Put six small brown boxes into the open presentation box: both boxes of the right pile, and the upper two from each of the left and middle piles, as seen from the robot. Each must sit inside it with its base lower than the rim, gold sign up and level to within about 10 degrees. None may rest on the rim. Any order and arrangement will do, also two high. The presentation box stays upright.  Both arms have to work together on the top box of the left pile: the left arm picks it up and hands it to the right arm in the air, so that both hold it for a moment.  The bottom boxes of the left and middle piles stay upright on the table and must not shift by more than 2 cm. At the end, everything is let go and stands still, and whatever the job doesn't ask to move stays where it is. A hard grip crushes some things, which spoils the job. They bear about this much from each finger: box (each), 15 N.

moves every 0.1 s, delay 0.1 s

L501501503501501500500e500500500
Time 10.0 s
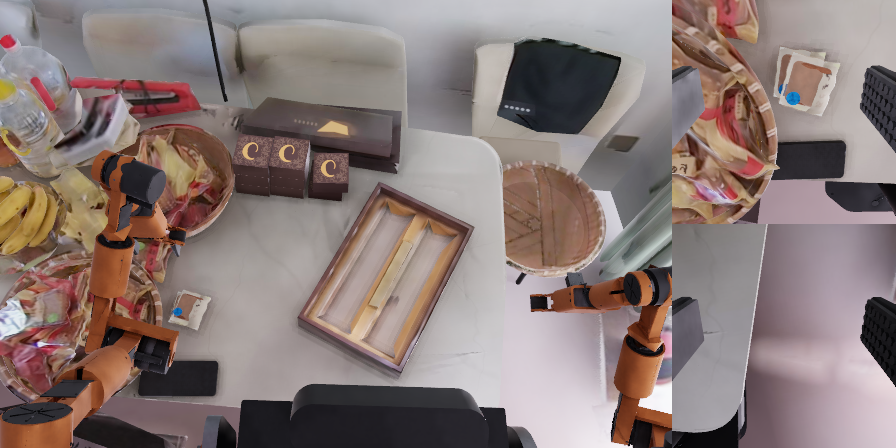C563 R610792355498597525600502499073e630773294 L414787381500600502600500497073e407760328

L503504511503505501500e499501499
L506505522506510502500e499501499
L509506533509514503500e499501499
L512507542512518505500e498501499
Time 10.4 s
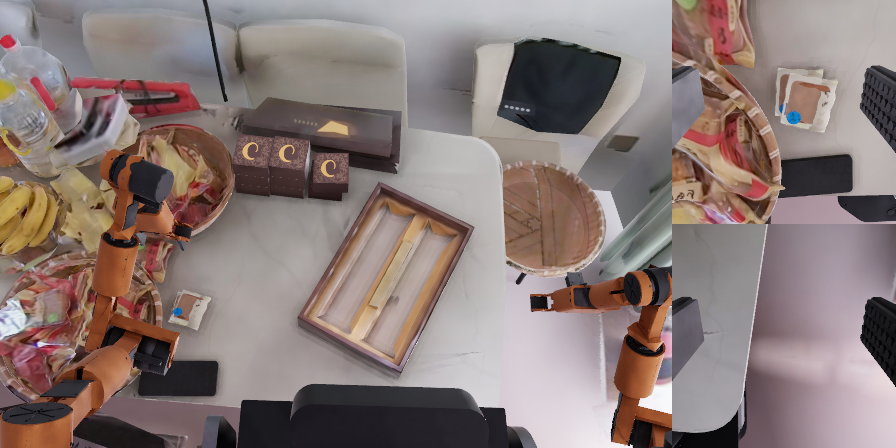C563 R610792355498597525600502499073e630773294 L418788390499600510599503483073e407760329

L516507548514522506500e497501499
L519506552515525508500e498501499
L523504556517528510500e498501499
L529501556517530512500e498501499
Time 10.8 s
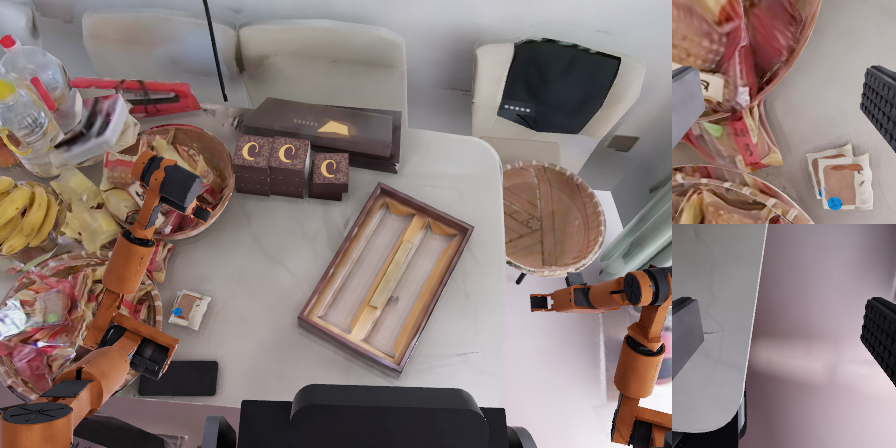C563 R610792355498597525600502499073e630773294 L427790413497594534584521450073e406759329

L533499554518532514500e498501500
L537498550518533515500e497501499
L542497544517532516500e498501499
L545495539517531516500e499501499
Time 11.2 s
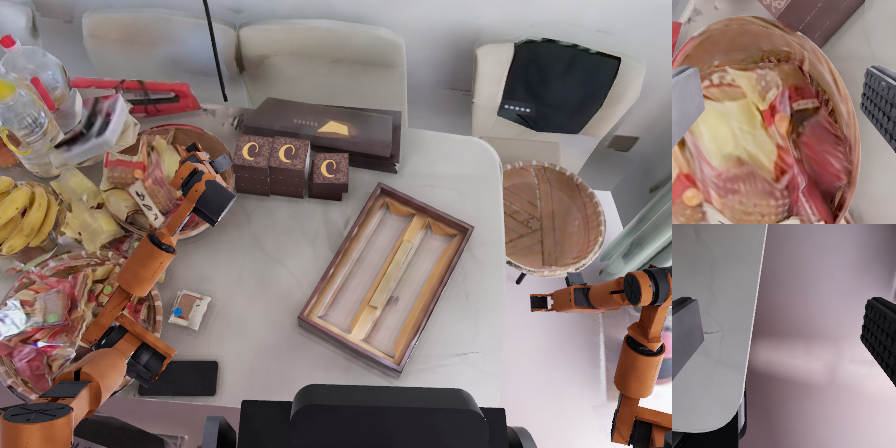C563 R610792355498597525600502499073e630773294 L443788435500581559545553428073e405759330

L546495531516530516500e498502499
L545496523515527515500e498502498
L540496515513523512500e499502498
L535498510511520511500e499502498
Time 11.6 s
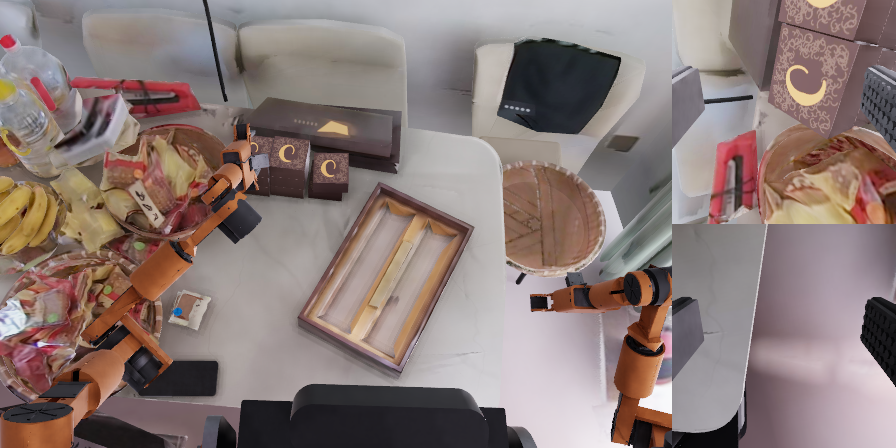C563 R610792355498597525600502499073e630773294 L462785445512566574502574433073e405759330

L526499506508514508500e499501499
L516500502504508504500e500501499
L506500500502503502500e500501499
hold
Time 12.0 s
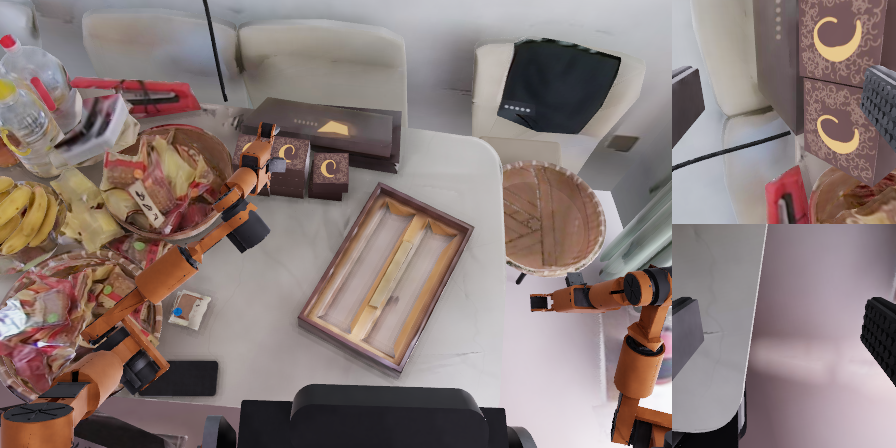C563 R610792355498597525600502499073e630773294 L470785447517562577487579440073e405759330

hold
L500502499
hold
hold
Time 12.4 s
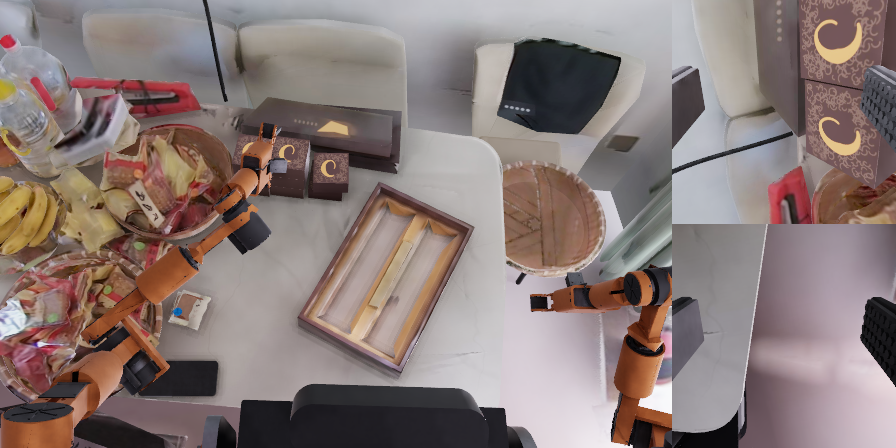C563 R610792355498597525600502499073e630773294 L470785446517562577487579440073e405760330

hold
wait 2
R492497505501497497500e494498509
R478490515502492492500e482495526
R476486518503492491500e480493530
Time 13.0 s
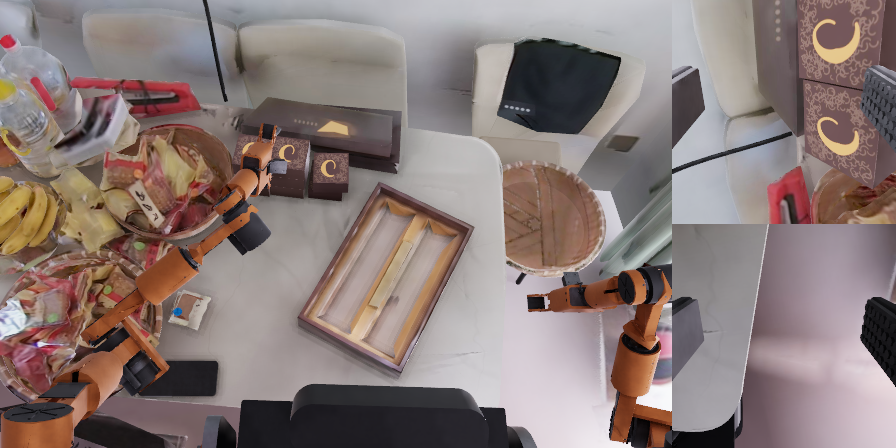C563 R607790358502597526600496504073e628773297 L470785446517561577487579440073e405760330

R488492510502497496500e490496515
R497498503
hold
hold
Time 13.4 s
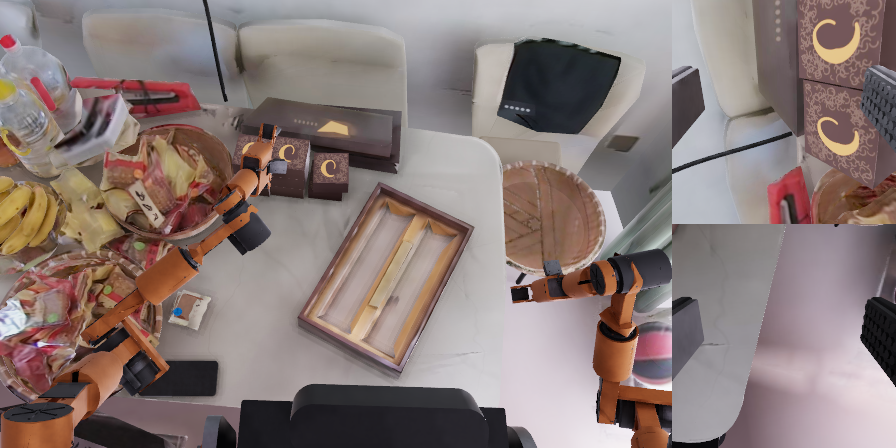C563 R603788360505596528599493507073e623772303 L470785446517561577487579440073e405760330

hold
R496502503500498500500e497500501
R482507514500495498500e487500506
R465514526499491495500e473500512
R449520537500486492500e461498517
R438522543502482487500e453496518
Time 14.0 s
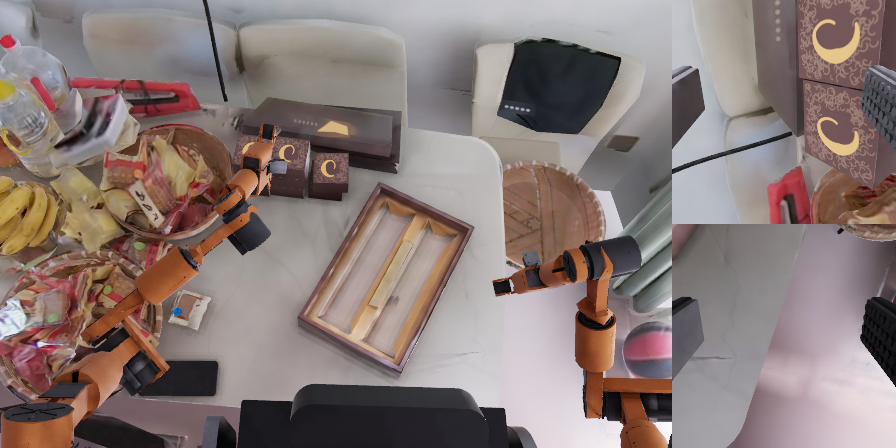C563 R591794371509596527597486520073e614771307 L470785446517561577487579440073e405760330

R432520546504478482500e447493520
R430514547507475478500e444489519
R430505547510474474500e444486516
R433494546513474472500e447483514
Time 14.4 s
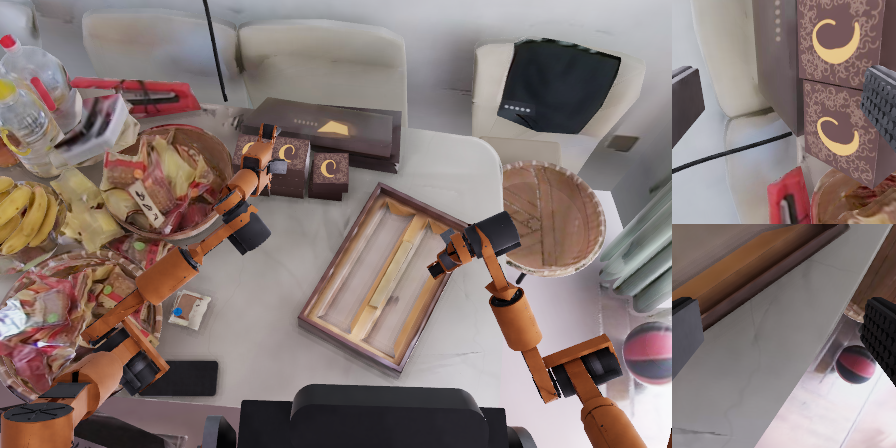C563 R560800394530584545569449551073e591766315 L470785446517561577487579440073e405760330

R439484542514476473500e453483510
R447479535514479476500e461485506
R460479525512484481500e472488504
R475485515508490488500e483492502
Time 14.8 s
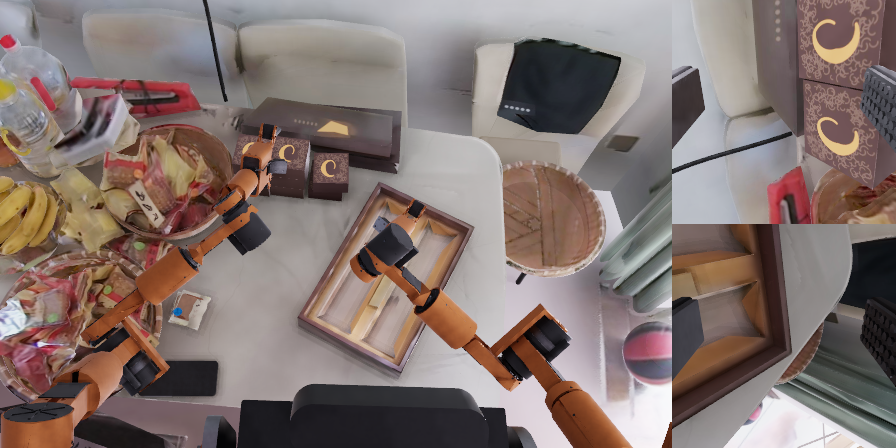C563 R542794407538565566535424554073e577762319 L470785446517561577487579440073e405760330

R490493506503496496500e493497501
R497499501
hold
hold
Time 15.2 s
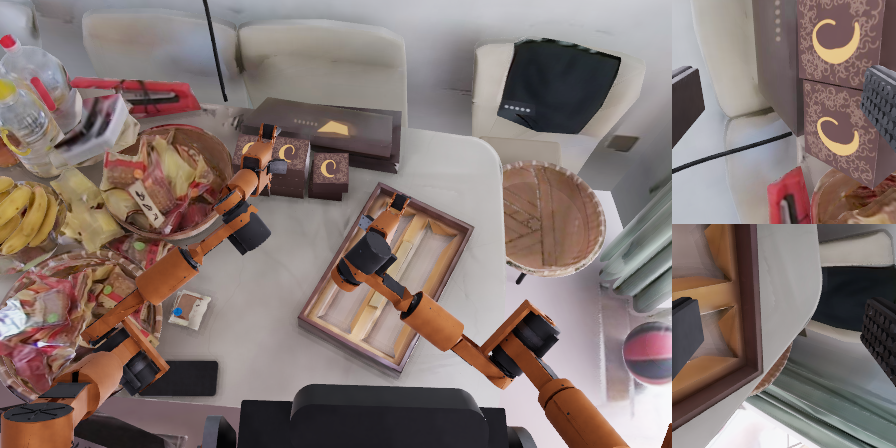C563 R539792408538561569530421554073e574761319 L470786446517562577487579440073e406759330

hold
L501501503e502499502
L503505512500499499500e507496506
L507508523500498499500e515493510
L510510530500498499500e522490514
L512512532500498499500e525488515
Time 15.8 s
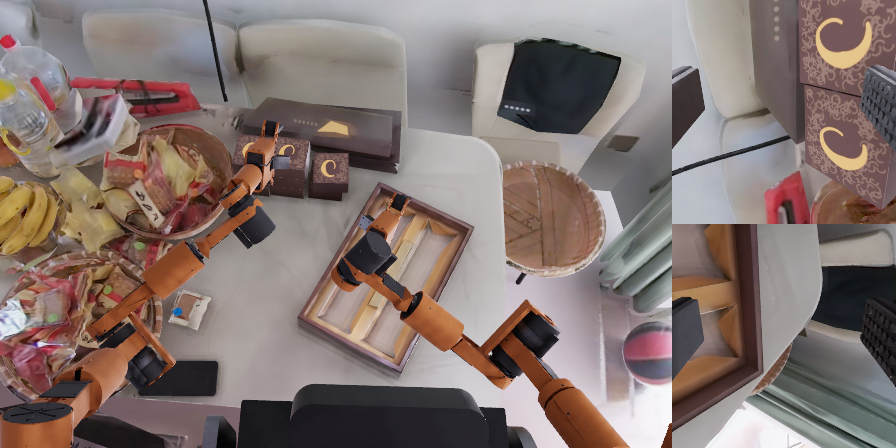C563 R539792408538561569530421554073e574761319 L472790454515562577488578439073e410757333

L513513530500498499500e526487514
L513512525500498499500e524488513
L511510519e519489510
L507505511e511493506
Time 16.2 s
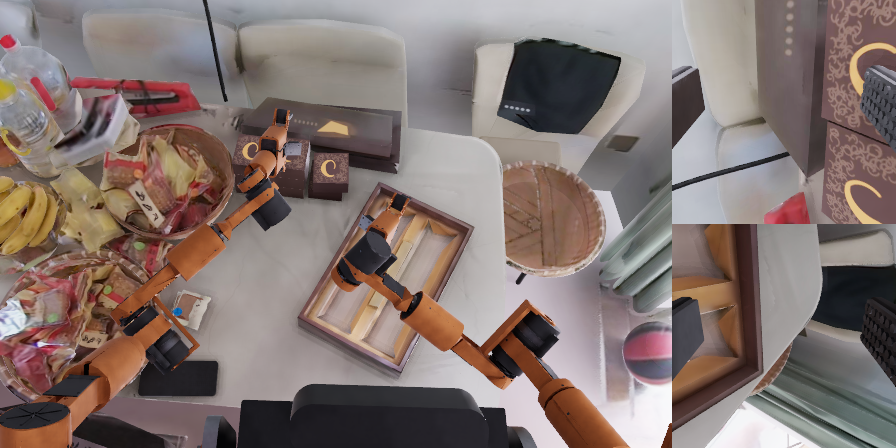C563 R539792408538561569530421554073e574761319 L476796465514562577491578439073e419753337

L504501504e505497502
hold
hold
hold
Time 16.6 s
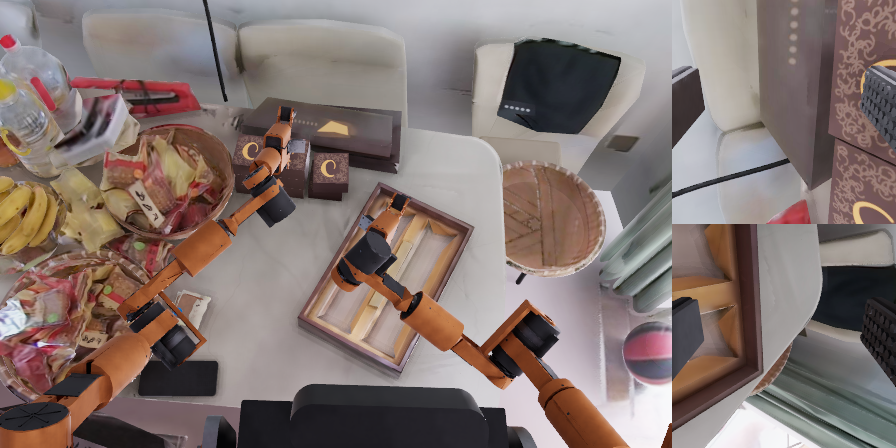C563 R539792408538561569530421554073e574761319 L477797466514562577491578439073e421751339

hold
L501501506
L501501512
L501500509
L502500509
L502501512
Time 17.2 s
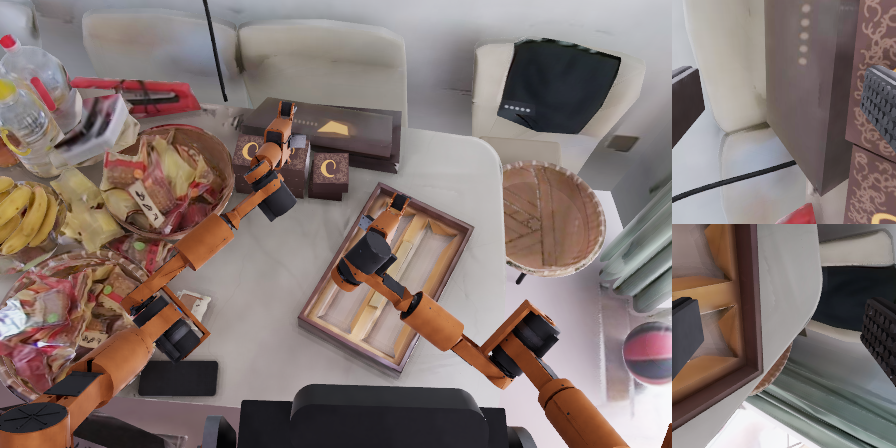C563 R539792408538561569530421554073e574761319 L477797470514562577491579439073e423749341

L502499509
L502500509
L502501512500500499500e504484511
L501500508e501487509
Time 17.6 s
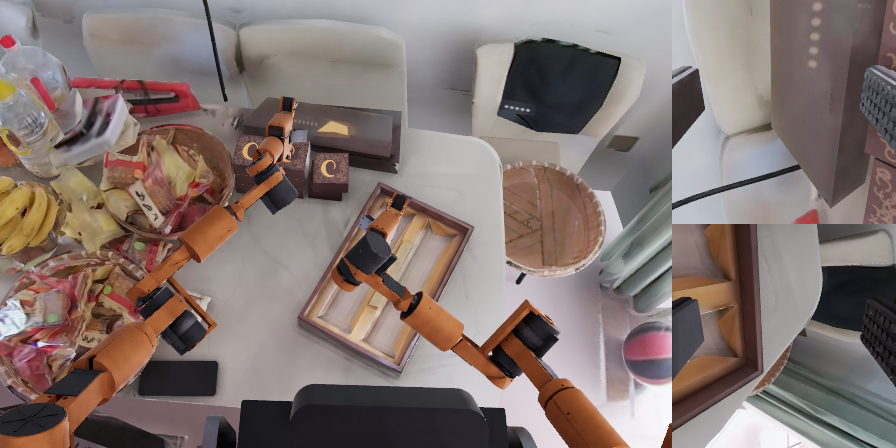C563 R539792408538561569530421554073e574761319 L479797474514562577492579439073e426745344

L501499509
L501501513
L502500509
L503503505
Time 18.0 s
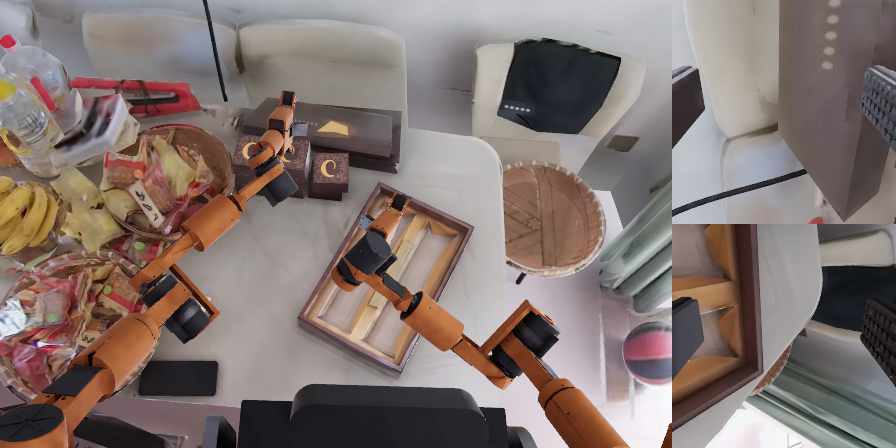C563 R539792408538561569530421554073e574761319 L479798479514562577492579439073e428740347

L501510504
L500509501
L501506498e498498502
L500504494e492502500
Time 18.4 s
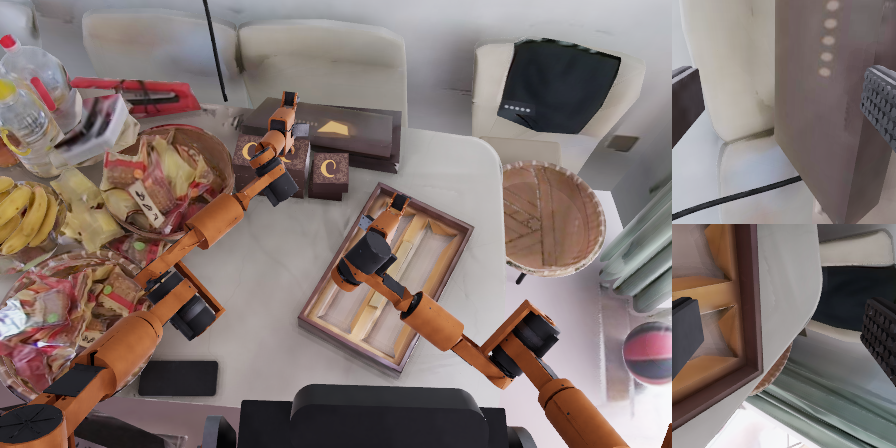C563 R539792408538561569530421554073e574761319 L480800479515561578492579439073e429740347

L499501492
L498500491
L499501490
L499502490
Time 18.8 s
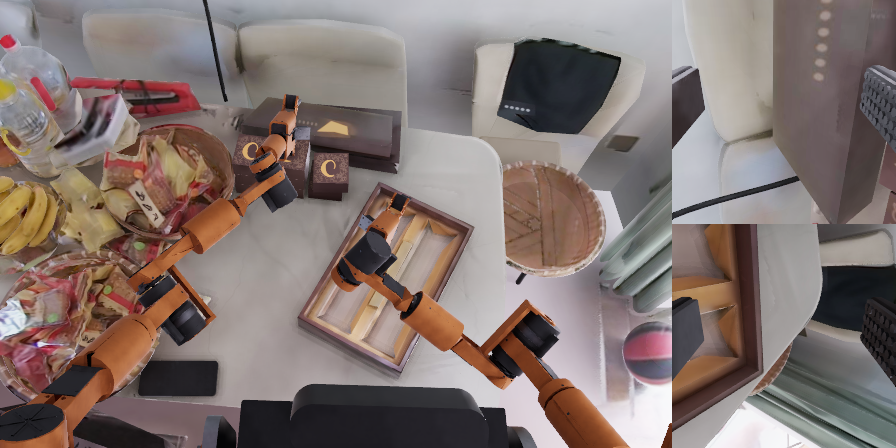C563 R539792408538561569530421554073e574761319 L480800475515561578492579439073e425742345

L499502490
L499502491
L499501491
L499501494
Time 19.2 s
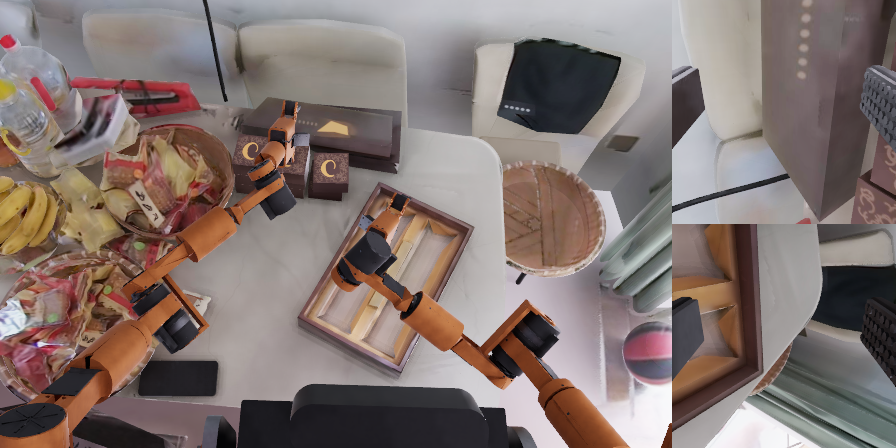C563 R539792408538561569530421554073e574761319 L480800472515561578492579439073e423745344

L499497499
L500491502
L500488500
L499488497
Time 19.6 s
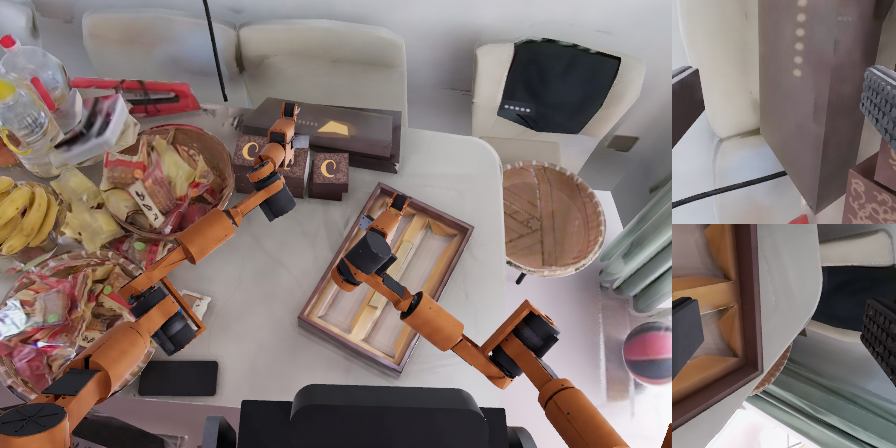C563 R539792408538561569530421554073e574761319 L479798471515562577492579439073e422746343

L499488496
L499488497
L499494498
hold
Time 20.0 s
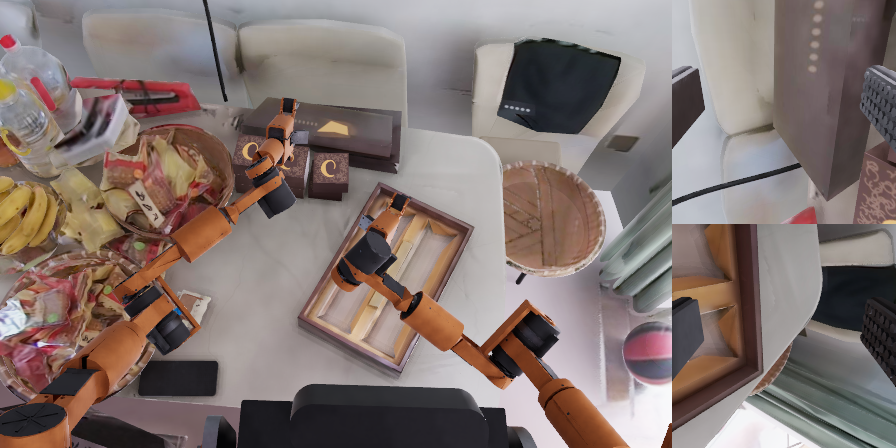C563 R539792408538561569530421554073e574761319 L479794470515561578492579439073e420745344

hold
hold
L499501499e500501499
L495502494502499502500e495508494
L490504487506498504500e488517487
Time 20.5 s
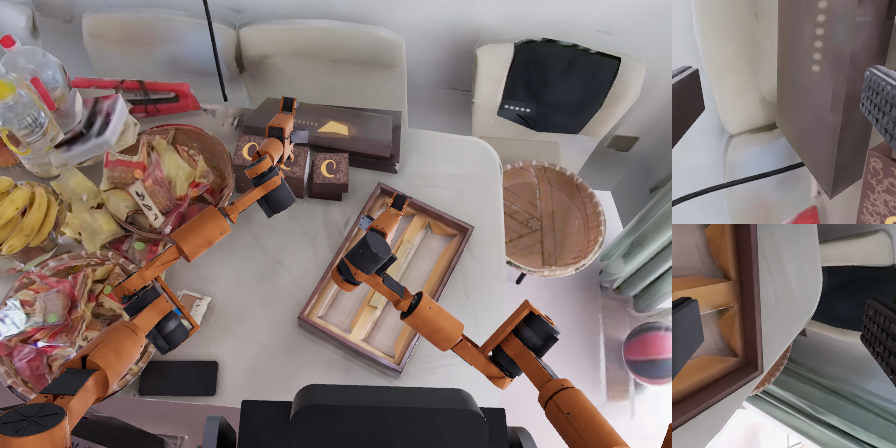C563 R539792408538561569530421554073e574761319 L478793469513559580492581441073e417749341

L487506479508498504500e481525479
L487504471510498504500e477529473
L491500464512499503500e474530468
L495496457513500501500e473529465
